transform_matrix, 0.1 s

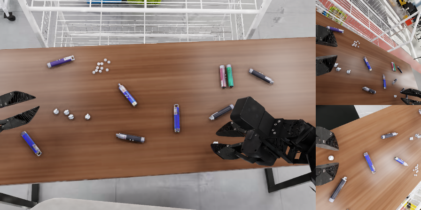R 339 -201 99, 26 46 -85, 87 -50 0, 27. L 428 219 147, 48 -72 -50, -87 -30 -39, 18. Camera 145 -10 901, 34 -6 -94, -6 -100 5
right matrix: 0.422 0.868 0.260 0.339 0.738 -0.496 0.458 -0.201 0.526 -0.001 -0.850 0.099; gripper: 0.027
left matrix: -0.130 -0.868 0.479 0.428 -0.623 -0.305 -0.721 0.219 0.772 -0.392 -0.501 0.147; gripper: 0.018

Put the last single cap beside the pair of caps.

right matrix: 0.442 0.855 0.272 0.338 0.726 -0.519 0.451 -0.208 0.527 -0.002 -0.850 0.100; gripper: 0.028
left matrix: -0.130 -0.869 0.478 0.428 -0.622 -0.304 -0.722 0.219 0.772 -0.391 -0.501 0.147; gripper: 0.019
